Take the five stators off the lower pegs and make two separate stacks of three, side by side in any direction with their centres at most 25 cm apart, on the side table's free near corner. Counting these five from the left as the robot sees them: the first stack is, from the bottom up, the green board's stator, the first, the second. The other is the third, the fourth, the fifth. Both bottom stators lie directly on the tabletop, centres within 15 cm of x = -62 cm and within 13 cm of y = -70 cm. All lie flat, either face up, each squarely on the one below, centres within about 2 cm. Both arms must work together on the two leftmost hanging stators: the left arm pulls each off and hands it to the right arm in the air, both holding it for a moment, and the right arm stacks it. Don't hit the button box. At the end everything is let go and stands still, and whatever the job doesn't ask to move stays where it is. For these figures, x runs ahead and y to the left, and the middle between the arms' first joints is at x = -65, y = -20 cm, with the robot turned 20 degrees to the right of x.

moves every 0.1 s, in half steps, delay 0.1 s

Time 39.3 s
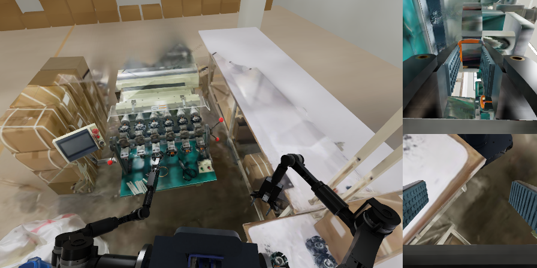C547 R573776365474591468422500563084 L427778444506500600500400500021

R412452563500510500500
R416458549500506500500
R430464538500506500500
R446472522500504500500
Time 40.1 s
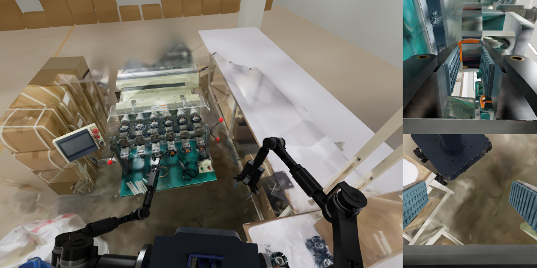C547 R555766376472591470426500568084 L427778444506500600500400500021

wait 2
L534504491500506500490
L624512463497524500490
L730520419493548498490
L806516367493564498490
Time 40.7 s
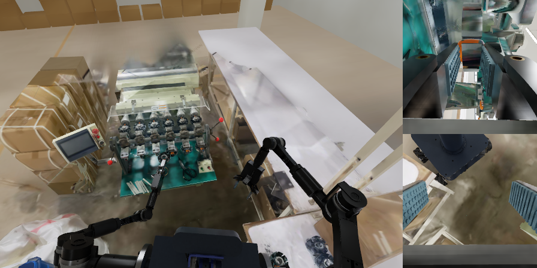C547 R555766376472591470426500568084 L453781436524502597500400502021

L687506410497538500490
L694494381499542498490
L776480304499564498490
L685480360499544498490
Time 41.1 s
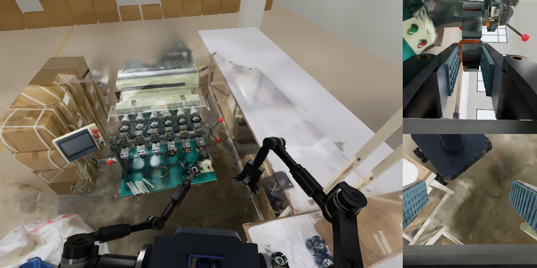C547 R555766376472591470426500568084 L507780404561504579501400505021

L652470364503538498490
L687460311506550498490
L668450313506546498490
L592468391504526499490
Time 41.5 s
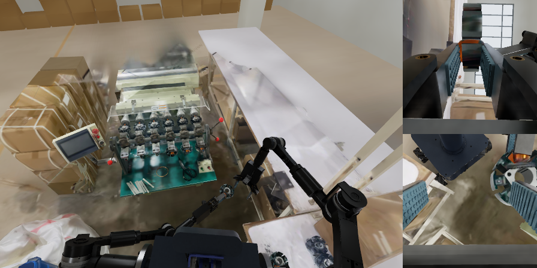C547 R555766376472591470426500568084 L541772370583501556500400501021

L532488459503510500490
L507498492
L500500500
hold
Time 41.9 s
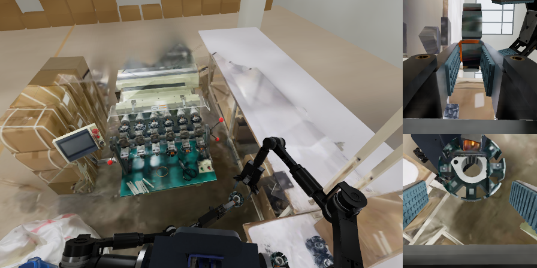C547 R555766376472591470426500568084 L544771365585501553501400500021

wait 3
L503486498500496500490
L506474495500492500490
L505470496499494498490
L502472496499496498490
L502478499
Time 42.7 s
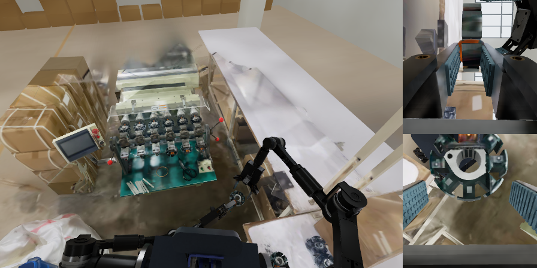C547 R555766376472591470426500568084 L546765364582500557501400499021

L500486500
L500494500
hold
hold
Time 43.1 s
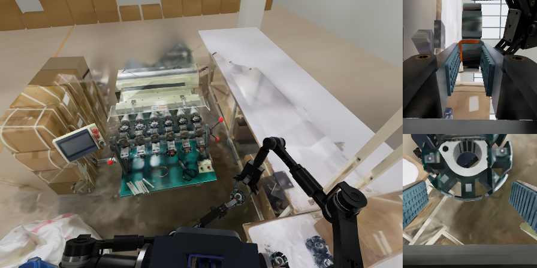C547 R555766376472591470426500568084 L546763364582500557501400500021

hold
hold
R500500500500500500460
R499500498500500500460
R500500500500500500460
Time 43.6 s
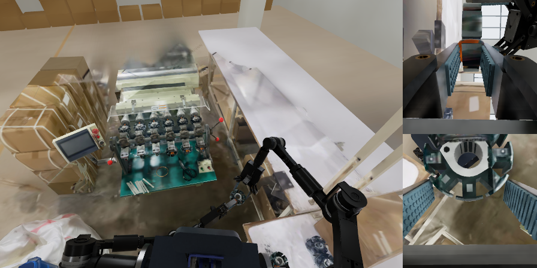C547 R555766376472591470426500568068 L546763364582500557501400500021

R500500500500502500460
R500500500500500500460
R500500500500500500460
hold
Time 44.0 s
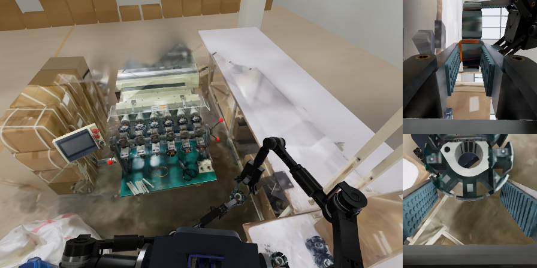C547 R555766376472591470426500568068 L546763364582500557501400500021

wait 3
L500498500500500500540
L500500500500500500540
L500498500500500500540
L500500500500500500540
L500502500500500500526
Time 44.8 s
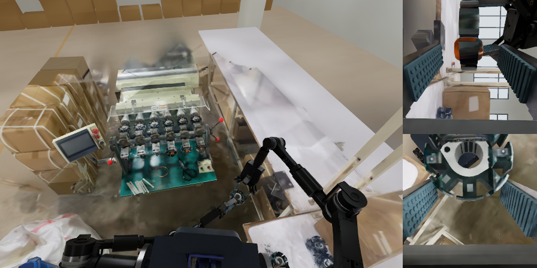C547 R555766376472591470427500568068 L546763364582500557500400499068

L500500500500500500516
hold
hold
hold
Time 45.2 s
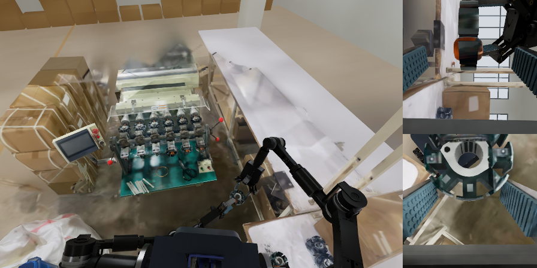C547 R555766376472591470427500568068 L545763365582500557500400500083

L487506523498496501500
L449524584496480501500
L395538660496462501500
L339544715497448502500
L287540743497436502500
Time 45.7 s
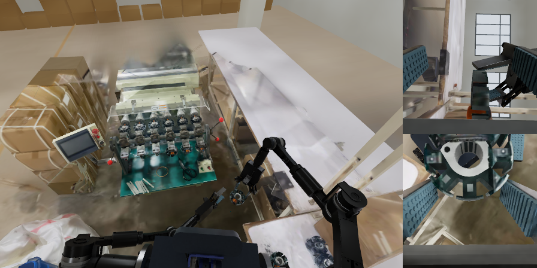C547 R555766376472591470427500568068 L525769394565502576501400503083

L246526743501430502500
L226508715504430502500
L238490672506436501500
L286482619506450501500
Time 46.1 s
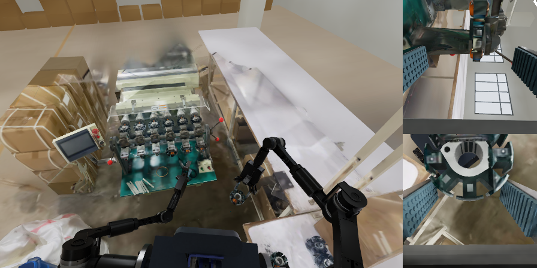C547 R555766376472591470427500568068 L463771444515501599500400501083

L367486565503470500500
L449494523500488500500
L492498503
hold
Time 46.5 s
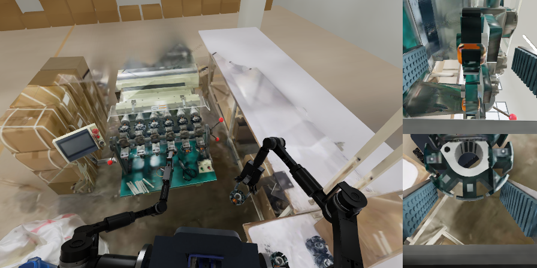C547 R555766376472591470427500568068 L451770449506500600501400500083

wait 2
R506502498
R519510492
R538520483500496500490
R556528471500494500490
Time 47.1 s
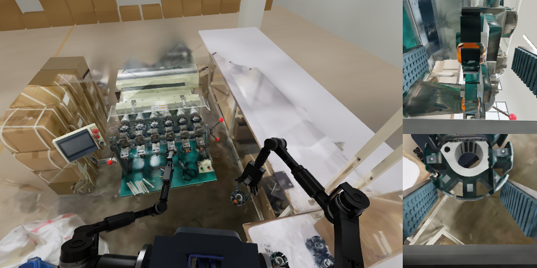C547 R559768374472591470426499567068 L451770449506500600501400500083

R569536458500492500490
R579542445500492500490
R585544430499490498490
R586546419499490498490
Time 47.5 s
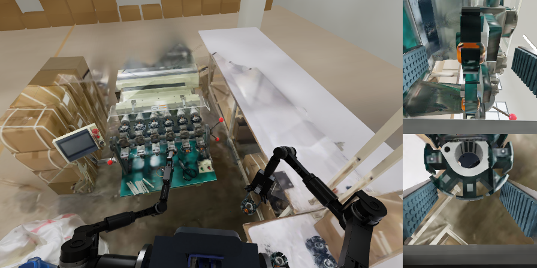C547 R577778360475591467420500560068 L451770449506500600501400500083

R585544407500490500490
R580540398500488500490
R576534393499488498490
R563528386499488498490
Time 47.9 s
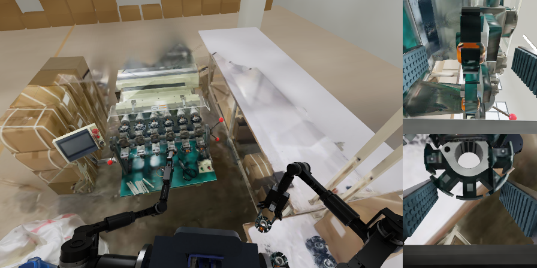C547 R593786338479591465414500551068 L451770449506500600501400500083

R551522388500490500490
R541516394500490500490
R530512400500490500490
R521508414500492500490
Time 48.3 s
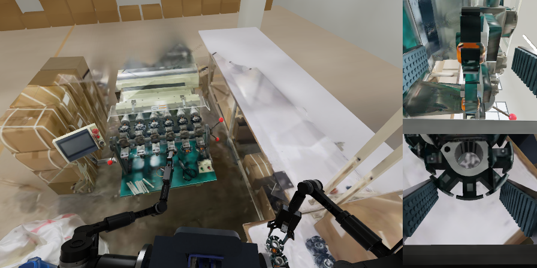C547 R600789318481591464410499544068 L451770449506500600501400500083

R514504430497494500490
R507502451499494498490
R505500471
R503500490
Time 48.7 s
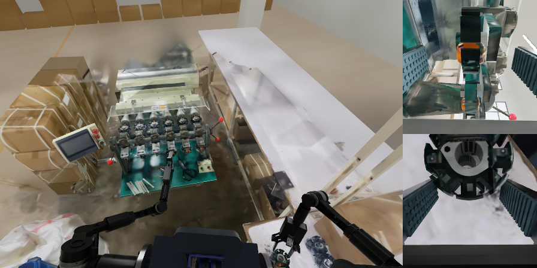C547 R601789307484591462409500540067 L451770449506500600501400500083

hold
hold
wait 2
R502504499 L499502498502500499493
R500506500 L499502498502500499493
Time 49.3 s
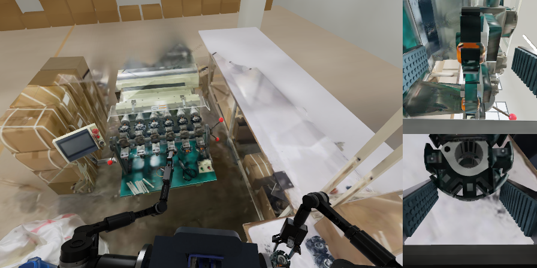C547 R602789307484591462409500541067 L451770449506500600500400500082

R500508500 L500500500500500500460
R500508500498500501490 L500502500500500500460
R500508500 L500502500500500500460
R500508500 L500502500500500500460
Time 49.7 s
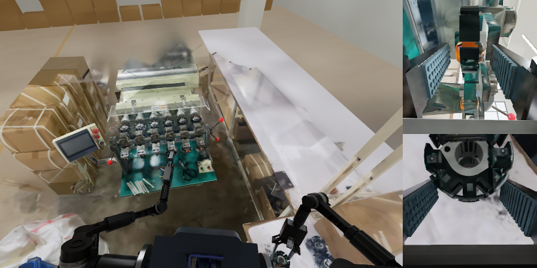C547 R601791307483591462409500540067 L451770449506500600500400500022

R500504500501500502519 L500502500500500500476
R500500500500500500519 L500502500500500500480
R502500499500500500518 L500500500500500500480
R500500500500500500508 L500500500500500500480
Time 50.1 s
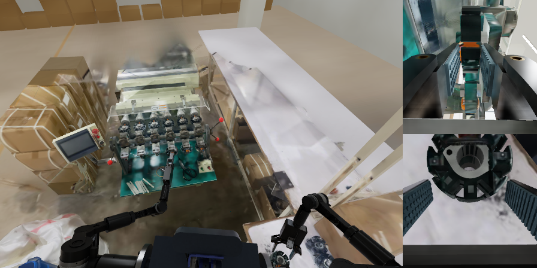C547 R602792306483591462408500540084 L451770449506500600500400500021

R501496502 L500504500
R502494503 L499508498
R501494504 L499508498
R501492504 L502510499
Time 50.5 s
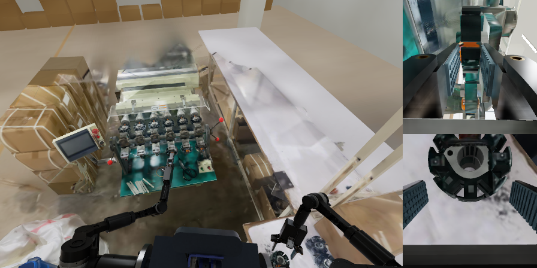C547 R602790307483591462408500540084 L451770449506499600500400499021

R502492503 L502512499
R502492503 L499512498
R501492504 L500514500
R501492504 L502512499
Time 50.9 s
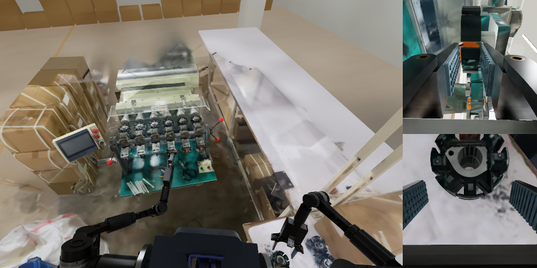C547 R602789308483591462408500540084 L451774449506500600500400500021

R501496502 L502504499
R501496502 L500504500
R501494502 L500506500
R501496502 L500506500
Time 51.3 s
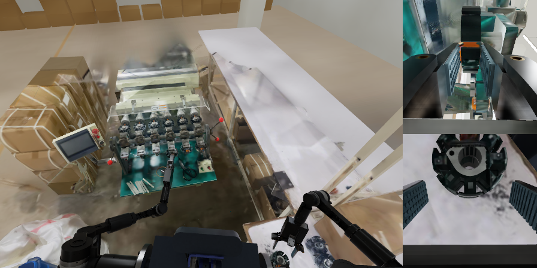C547 R602788308483591462408500540084 L451775449506500600500400500021

R500496503 L500504500
R500494503 L500504500
R501496502 L502504499
R501498502 L500504500
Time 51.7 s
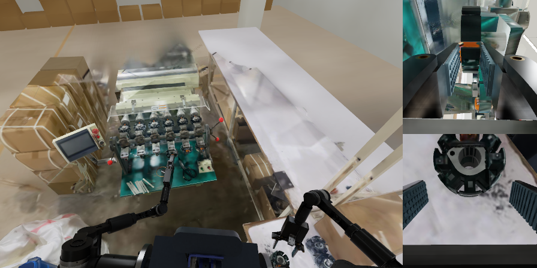C547 R602787308483591462408500540084 L451776449506500600500400500021

R501496502 L500504500
R501496502 L503502500
R501496502 L500504500
R500496500 L500504500
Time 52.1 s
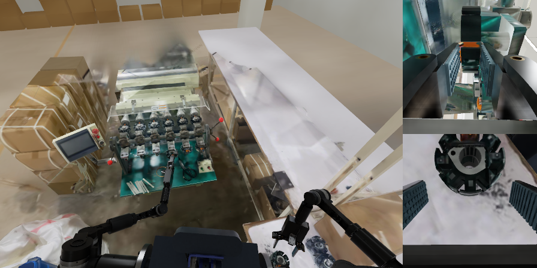C547 R603786309483591462408500540084 L451778449506500600500400500021

hold
R501498502 L500500500
R501496502 L500504500
R500496503
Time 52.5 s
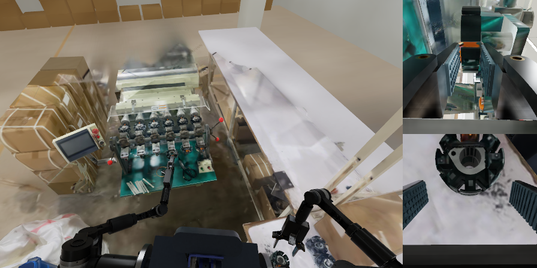C547 R603785309483591462408500540084 L451778449506500600500400500021

R500496503 L500504500
hold
hold
hold
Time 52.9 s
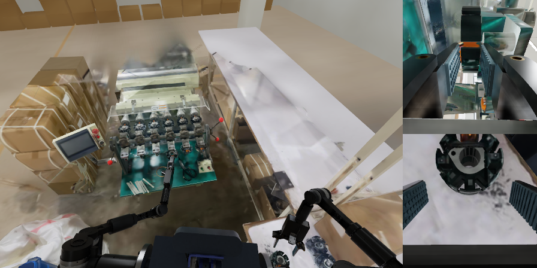C547 R603785309483591462408500540084 L451779449506500600500400500021

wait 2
R499500506
R497500522500502500500
R492498545500506500500
R487496567500508500500
R479494583501510502500
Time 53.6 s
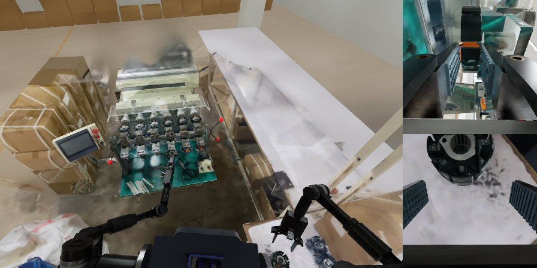C547 R601784321481591463411500545084 L451779449506500600500400500021

R468492597503510500500
R457486606502512499500
R444480613500512500500
R433474612500512500500
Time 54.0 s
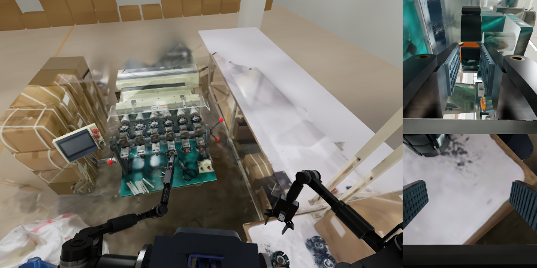C547 R593782341478591465415500553084 L451779449506500600500400500021

R421470609500512500500
R412466601501512502500
R406464590501512502500
R407462579500510500500
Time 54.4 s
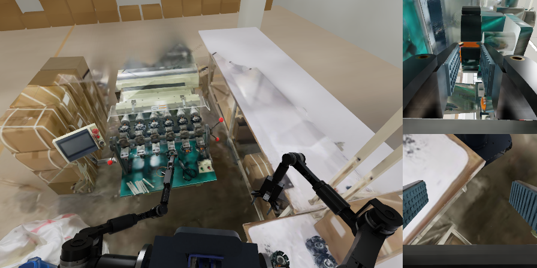C547 R573774365474591468422500563084 L451779449506500600500400500021

R410462564500508500500
R419466552500508500500
R432472536500506500500
R450478524500506500500
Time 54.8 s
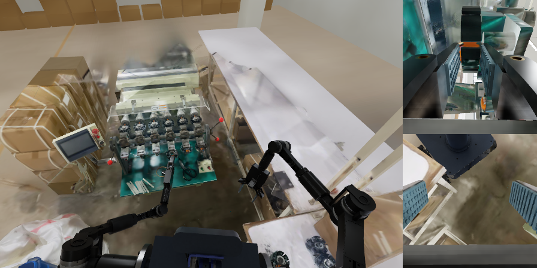C547 R558767375472591469426500567084 L451779449506500600500400500021

R469486512
R488496504
hold
hold
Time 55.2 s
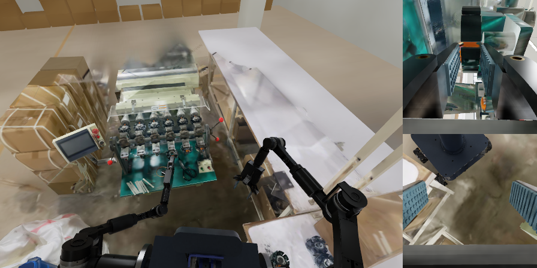C547 R555766376472591470426500568084 L451779449506500600500400500021

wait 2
L519500492500506500490
L575502469500518500490
L640504435499534498490
L692504398498548497490
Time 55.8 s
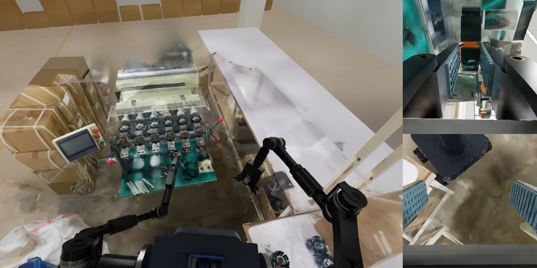C547 R555766376472591470426500568084 L467779442519500598500400500021

L720498359496556498490
L728490324497562500490
L718482301500562500490
L693476293502558499490
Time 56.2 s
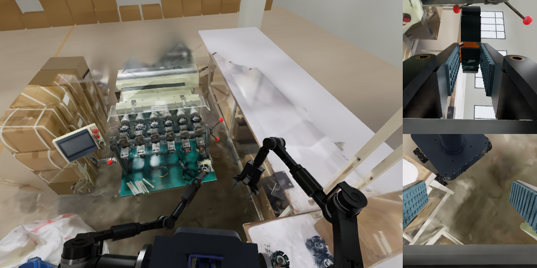C547 R555766376472591470426500568084 L520777400565502576500400502021

L658470300502552499490
L620472326504542502490
L581476367504532502490
L543486420503518500490
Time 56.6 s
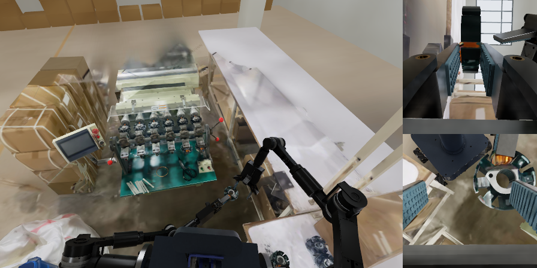C547 R555766376472591470426500568084 L543772369583501556501400500021

L513496472500506500490
L503500495
hold
hold
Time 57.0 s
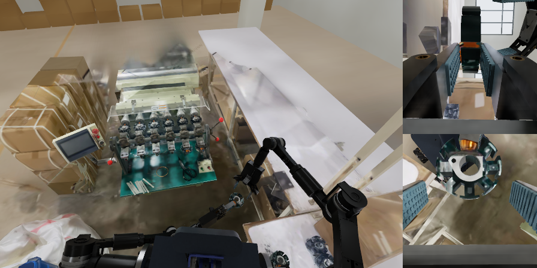C547 R555766376472591470426500568084 L545771365585501553501400500021

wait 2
L500486503
L501472504500504500490
L500470503
L500472503
L500478500
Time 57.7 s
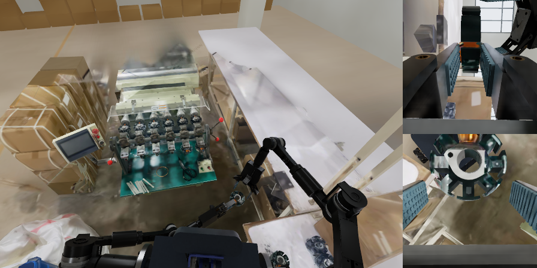C547 R555766376472591470426500568084 L545765365586501552501400500021

L500484500
L498492501
hold
hold
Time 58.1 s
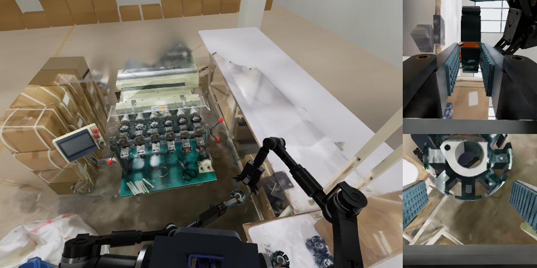C547 R555766376472591470426500568084 L545763365586501552501400500021

hold
hold
R500500500500500500460
R501500502500500500460
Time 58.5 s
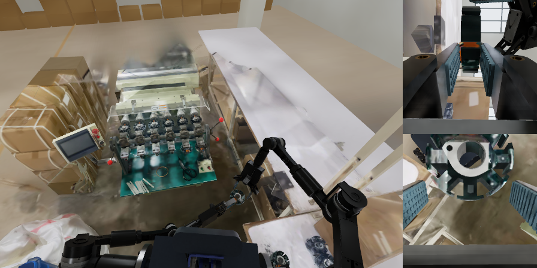C547 R555766376472591470427500568071 L545763365586501552501400500021

R500500500500500500460
R500500500500500500460
R501500502500500500460
R500500500500500500460
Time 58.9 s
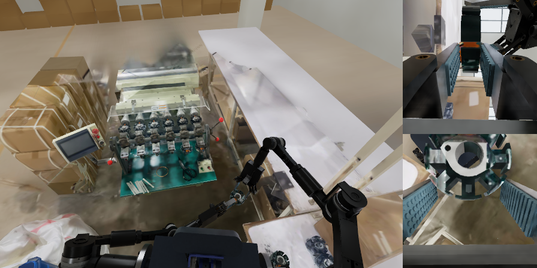C547 R555766376471591470427500568068 L545763365586501552501400500021

L500500500500500500540
L500500500500500500540
L500500500500500500540
L502502499500500500540
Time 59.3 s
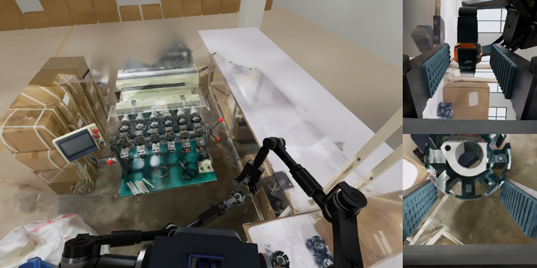C547 R555766376472591470427500568068 L545763366586500552500400500059

L500502500500500500526
L500500500500500500516
hold
hold
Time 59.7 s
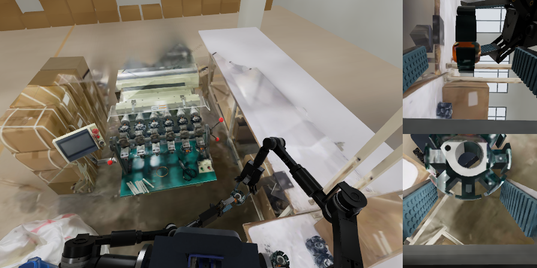C547 R555766376472591470427500568068 L545762365586500552500400500083

hold
L492506522500496500500
L468522582498484501500
L431536654497468502500
L391542710497454502500
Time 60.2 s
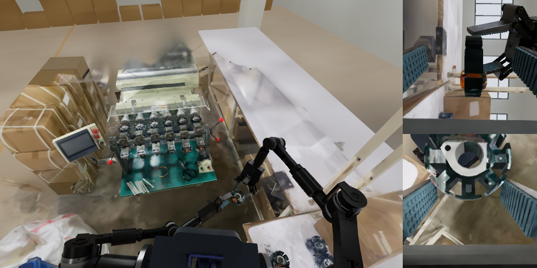C547 R555766376472591470427500568068 L538767383578501562501400501083

L350538742498444501500
L317526748500440500500
L300508731503438500500
L303494690504444502500
